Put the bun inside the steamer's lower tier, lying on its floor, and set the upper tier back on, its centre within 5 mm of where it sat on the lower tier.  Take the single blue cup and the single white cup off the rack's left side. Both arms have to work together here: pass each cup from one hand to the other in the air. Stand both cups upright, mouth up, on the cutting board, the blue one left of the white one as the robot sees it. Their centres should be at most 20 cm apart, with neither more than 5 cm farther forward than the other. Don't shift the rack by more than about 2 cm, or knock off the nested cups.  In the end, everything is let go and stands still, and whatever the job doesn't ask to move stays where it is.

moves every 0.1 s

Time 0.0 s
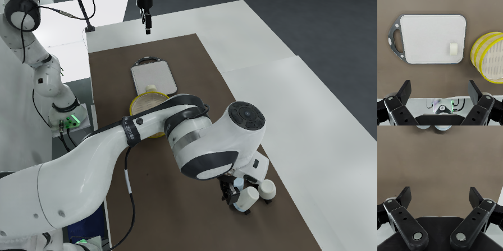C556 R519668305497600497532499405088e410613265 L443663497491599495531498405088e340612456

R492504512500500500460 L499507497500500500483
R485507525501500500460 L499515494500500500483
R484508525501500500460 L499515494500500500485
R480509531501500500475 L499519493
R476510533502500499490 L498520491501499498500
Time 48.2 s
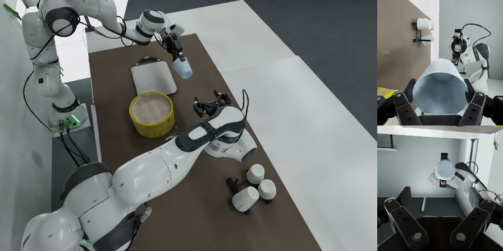C556 R512679410461517591408504460088e444637281 L488682456539520410509402482076e363622466

R512506463481501494500 L468499528515500507490
R515510463480501494500 L467502528516500508490
R515510467482501495500 L470504525515499507490
R519509467482501495500 L469504527516499507490
R521510468481501494500 L468505528516499507490
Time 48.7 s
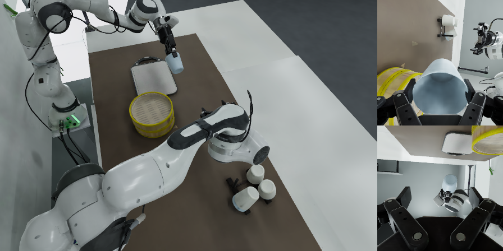C556 R520683396466540585408505461088e442633279 L478685468534543416518410461076e357619465

R520509472483501495500 L470505525515498507490
R521508472483501494500 L469504527515498507490
R522509470482501494500 L466506528516499507490
R521508473483501494500 L468505524515499506490
R523508472482502494500 L467505525515499506490
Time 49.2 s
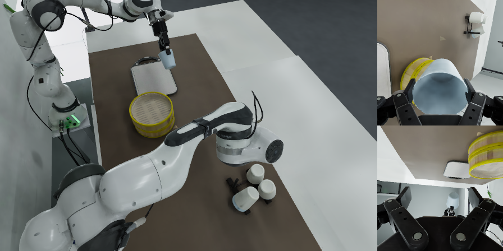C556 R530686384472560575408507461088e442633279 L468689480528563428527423443076e352616465

R525510471481502493500 L466506526516499507490
R523510475483502494500 L468506523515499506490
R525510474483502494500 L466506524515499506490
R527513473482502494500 L464508525516499506490
R526513475483502495500 L467507522514499506490
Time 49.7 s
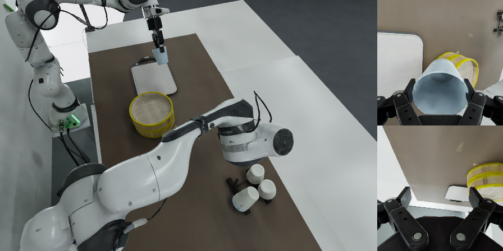C556 R539689371481577561409509460088e443634279 L458693493519580444534441427076e348615464

R528513475482502494500 L466507523515499506490
R530513473482502493500 L464508524516499506490
R528512476483502494500 L467508521514499505490
R529512475483503493500 L466509521515500505490
R531513473482503492500 L464511523516500506490
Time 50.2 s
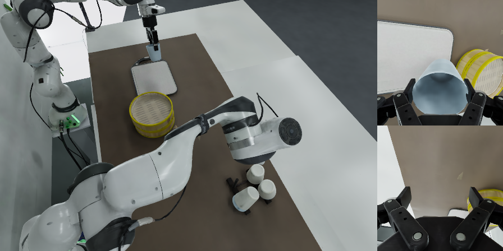C556 R548692361489588546409510459088e446638281 L449696504511591460538459417076e344613462

R528512475483503493500 L467510520514500506490
R528512474482503493500 L468516518515500506490
R530514472481503492500 L469522518516500506490
R528513476483503493500 L472524514515500505490
R527519478483503492500 L476531507514501505490
